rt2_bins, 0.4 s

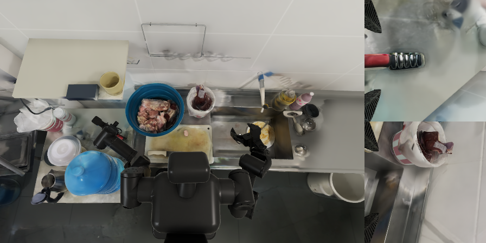R 375 -327 369, 78 23 -58, 29 -96 1, 95. L 381 552 143, 22 37 -91, 84 -53 -2, 89. Camera 41 12 1506, 29 1 -96, 1 -100 0

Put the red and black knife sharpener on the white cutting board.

0 128 128 128 128 128 128 0 125 128 125 111 148 146 14
